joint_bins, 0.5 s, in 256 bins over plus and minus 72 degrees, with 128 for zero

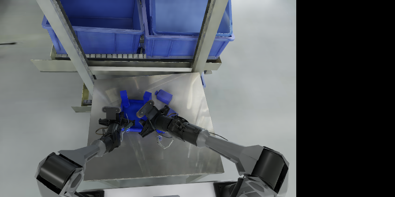R joints 50 95 -64 -11 21 14, 308 36 117, 50 47 -73, -69 72 -1, 34. L joints -30 99 -35 -47 -28 30, 376 163 30, 80 -7 -60, 10 99 2, 7. Camera -7 32 849, 49 -1 -87, -6 -100 -2

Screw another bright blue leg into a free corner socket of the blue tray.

128 128 128 128 128 128 0 128 128 128 128 128 128 0
